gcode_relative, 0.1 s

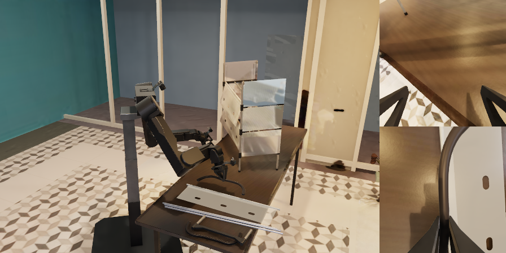R 522 -339 95, 23 -33 -92, -67 -74 10, 12. L 612 268 59, 84 8 -53, -2 -98 -18, 99. Base. Camera 13 -1987 1046, 17 92 -34, 98 -18 0

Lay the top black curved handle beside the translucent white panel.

T1 G91 G1 X2.6 Y3.9 Z-0.7 A-0.6 B0.2 C0.7 S0.0
